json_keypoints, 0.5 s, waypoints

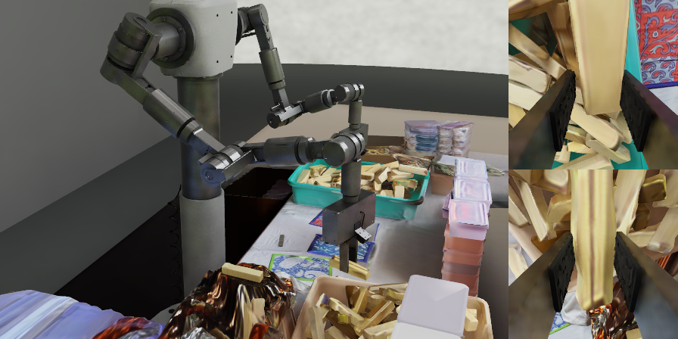R 612 -424 202, 3 0 -100, -37 -93 -1, 27. L 459 363 158, 0 -1 -100, -24 -97 1, 32. Base. Camera 837 -1674 910, -33 88 -34, 93 36 0
{"right": {"points": [608.8, -423.7, 322.0, 621.0, -401.8, 202.3, 603.5, -445.6, 201.9]}, "left": {"points": [459.5, 364.4, 278.0, 452.9, 338.1, 158.3, 465.4, 388.1, 157.7]}, "base": [0.0, 0.0, 0.000]}

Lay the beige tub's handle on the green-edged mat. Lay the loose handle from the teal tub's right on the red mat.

{"right": {"points": [577.1, -361.1, 361.5, 584.2, -350.0, 241.8, 581.4, -369.8, 241.4]}, "left": {"points": [444.7, 312.5, 320.7, 437.2, 302.7, 200.9, 439.8, 322.5, 200.8]}, "base": [-0.1, 0.0, 0.000]}
